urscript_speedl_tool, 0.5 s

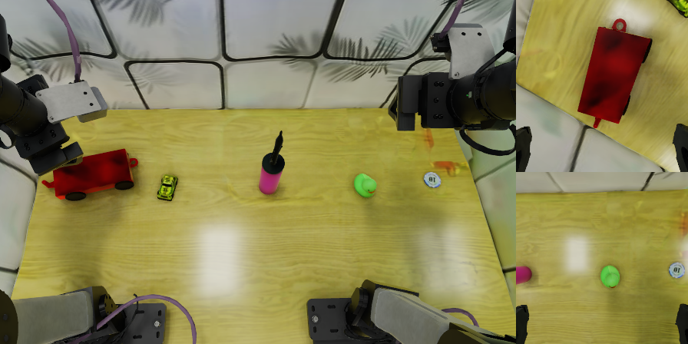R 265 388 276, -2 89 46, 100 0 4, 90. L -298 492 275, 0 97 23, 52 19 -83, 90. Camera 700, 5 91 40, 100 -5 0

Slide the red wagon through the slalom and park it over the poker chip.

speedl(in_tool([0.000, 0.000, 0.000, 0.00, 0.00, 0.00]), a=5) # right
rq_move(0) # right
speedl(in_tool([-0.016, 0.002, 0.101, -0.21, -0.11, 0.25]), a=5) # left
rq_move(0) # left
